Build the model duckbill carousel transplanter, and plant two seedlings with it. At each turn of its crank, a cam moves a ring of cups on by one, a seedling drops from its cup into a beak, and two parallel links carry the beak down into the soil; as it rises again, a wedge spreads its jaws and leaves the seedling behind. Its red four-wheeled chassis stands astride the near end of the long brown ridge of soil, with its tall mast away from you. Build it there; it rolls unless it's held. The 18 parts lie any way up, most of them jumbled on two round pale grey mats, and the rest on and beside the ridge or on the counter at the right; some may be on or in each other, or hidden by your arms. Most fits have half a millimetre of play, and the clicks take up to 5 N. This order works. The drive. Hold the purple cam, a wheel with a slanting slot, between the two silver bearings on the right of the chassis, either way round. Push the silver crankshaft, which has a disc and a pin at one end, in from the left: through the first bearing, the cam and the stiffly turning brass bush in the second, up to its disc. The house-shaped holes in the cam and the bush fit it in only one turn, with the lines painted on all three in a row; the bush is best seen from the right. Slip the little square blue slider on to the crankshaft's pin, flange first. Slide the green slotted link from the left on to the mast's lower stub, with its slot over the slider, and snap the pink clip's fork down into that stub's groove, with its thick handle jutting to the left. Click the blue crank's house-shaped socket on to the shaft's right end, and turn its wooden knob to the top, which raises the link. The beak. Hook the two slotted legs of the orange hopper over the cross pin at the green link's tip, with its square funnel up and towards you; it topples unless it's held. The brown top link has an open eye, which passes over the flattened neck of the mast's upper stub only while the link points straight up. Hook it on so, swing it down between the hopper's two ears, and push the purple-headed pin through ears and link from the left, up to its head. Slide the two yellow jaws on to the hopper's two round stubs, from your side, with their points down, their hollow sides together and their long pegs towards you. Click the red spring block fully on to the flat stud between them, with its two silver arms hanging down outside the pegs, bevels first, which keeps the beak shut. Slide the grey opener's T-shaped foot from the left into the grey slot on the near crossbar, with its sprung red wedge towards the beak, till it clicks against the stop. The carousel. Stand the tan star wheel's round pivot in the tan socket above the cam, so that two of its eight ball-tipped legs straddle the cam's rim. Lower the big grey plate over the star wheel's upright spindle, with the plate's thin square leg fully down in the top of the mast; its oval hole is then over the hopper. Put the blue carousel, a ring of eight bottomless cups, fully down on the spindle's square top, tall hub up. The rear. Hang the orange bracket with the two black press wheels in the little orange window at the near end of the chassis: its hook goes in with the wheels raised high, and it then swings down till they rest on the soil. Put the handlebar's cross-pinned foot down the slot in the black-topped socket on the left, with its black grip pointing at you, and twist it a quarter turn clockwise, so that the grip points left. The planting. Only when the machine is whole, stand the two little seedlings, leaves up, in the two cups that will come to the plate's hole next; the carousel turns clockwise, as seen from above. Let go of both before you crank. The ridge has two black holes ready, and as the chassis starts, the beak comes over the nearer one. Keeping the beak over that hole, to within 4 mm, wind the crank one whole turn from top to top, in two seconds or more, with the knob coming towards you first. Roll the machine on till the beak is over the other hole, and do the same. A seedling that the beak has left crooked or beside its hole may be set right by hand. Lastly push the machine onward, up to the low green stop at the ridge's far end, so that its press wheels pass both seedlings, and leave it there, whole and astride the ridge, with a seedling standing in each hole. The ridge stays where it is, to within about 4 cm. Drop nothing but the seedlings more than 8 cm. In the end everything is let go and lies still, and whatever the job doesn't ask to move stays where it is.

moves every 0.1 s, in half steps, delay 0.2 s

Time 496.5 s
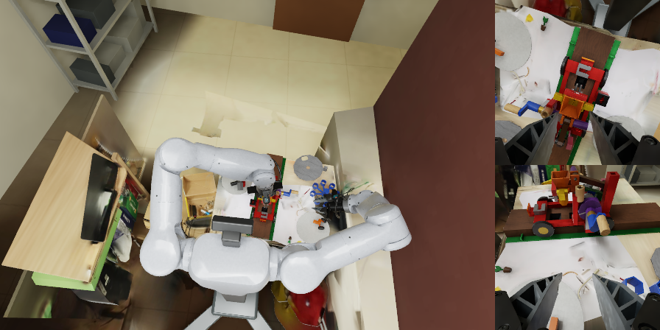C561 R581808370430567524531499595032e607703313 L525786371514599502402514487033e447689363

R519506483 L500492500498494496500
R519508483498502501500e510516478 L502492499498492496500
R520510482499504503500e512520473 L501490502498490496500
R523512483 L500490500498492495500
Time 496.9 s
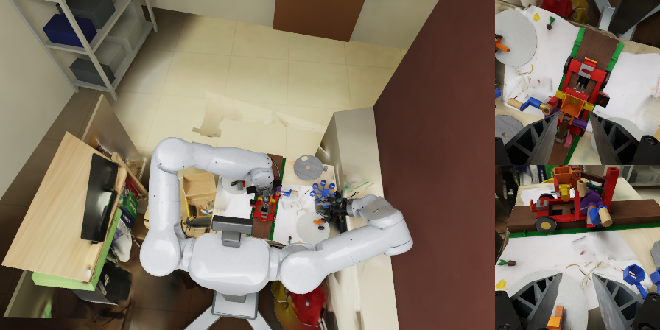C561 R584809367429566525533499595032e608705310 L525785371516599502403517481033e444689363

R523512479 L501490502498492495500
R521512479500502500500 L500490500498492495500
R521512479 L502490499499492494500
R521512479500504500500e508520474 L500490500498490496500
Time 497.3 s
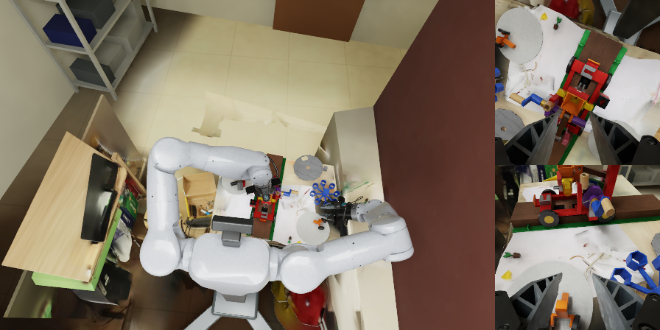C561 R589811363429565527534499594032e610708306 L525783372519598502405519475033e442689363

R519512483e507520473 L500492500498492496500
R516514486 L501492502498494496500
R518520486499504503500 L500492500498492496500
R517522484 L500490500499490494500
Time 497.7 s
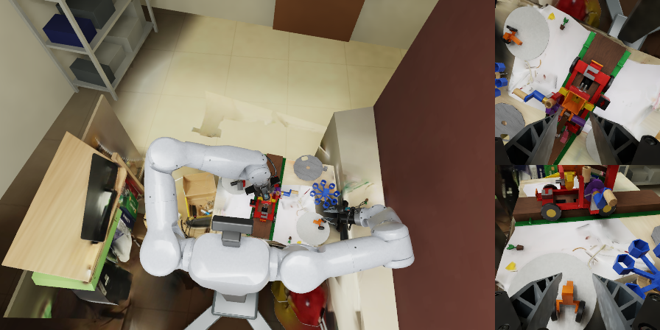C561 R592813360430565528536499593032e611711303 L525782372522598502407521469033e439689363

R517526479 L500490500498492495500
R516524482e502522495 L500490500498492496500
R516524482498502501500e503524492 L501490502498490496500
R517524484 L500490500498492495500
